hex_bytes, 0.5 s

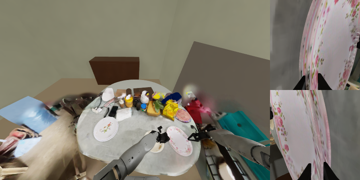R 532 848 258, -81 58 -8, 57 82 6, 14. L 331 848 260, 79 61 8, 61 -79 5, 14. Base. Camera 880, 0 64 77, 100 0 0

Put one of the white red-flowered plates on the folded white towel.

79C77F67E7A17D7811B5C84083359281681E7F6B76800800800
